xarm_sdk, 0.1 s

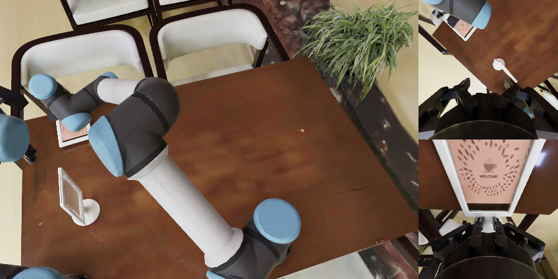R 699 241 32, 49 3 -87, -6 100 0, 23. L 321 285 303, -2 0 -100, -68 -74 2, 85. Camera -188 -54 976, 51 -16 -84, -29 -96 0
right.set_servo_cartesian([699.2, 241.3, 32.4, -179.8, 29.7, -176.4])
right.set_gripper_position(234)
left.set_servo_cartesian([321.0, 285.0, 303.2, 178.9, 0.8, -42.5])
left.set_gripper_position(850)

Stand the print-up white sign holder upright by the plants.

right.set_servo_cartesian([701.2, 241.8, 49.3, -180.1, 30.2, -176.6])
right.set_gripper_position(0)
